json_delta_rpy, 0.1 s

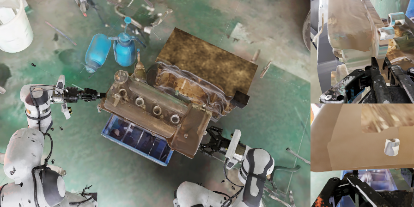R 293 -289 389, 47 86 -19, 88 -48 -1, 71. L 477 158 427, 4 -99 -16, 7 16 -98, 15. Camera 6 9 1534, 36 -8 -93, -3 -100 8

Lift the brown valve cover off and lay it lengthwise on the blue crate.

{"right": {"position": {"x": 1.4, "y": 3.1, "z": -21.5}, "rotation": {"roll": 0.1, "pitch": -0.1, "yaw": 0.1}, "grip": 0.82}, "left": {"position": {"x": 0.2, "y": 3.6, "z": -22.0}, "rotation": {"roll": 0.1, "pitch": 0.0, "yaw": 0.2}, "grip": 0.00}}
